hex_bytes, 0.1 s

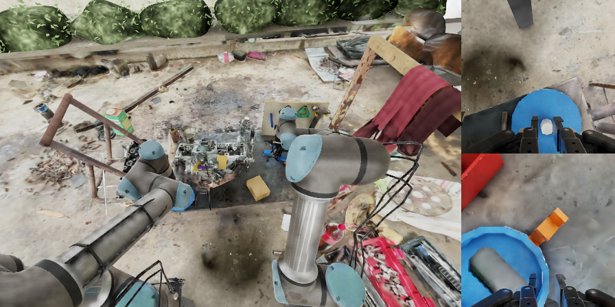R 251 889 704, 0 100 0, -71 0 -70, 26. L -274 805 428, 0 100 0, -97 0 26, 20. Camera 924, -1 77 63, 100 2 0

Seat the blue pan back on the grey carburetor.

7FF80281D800800800B5A800800800800800800C52
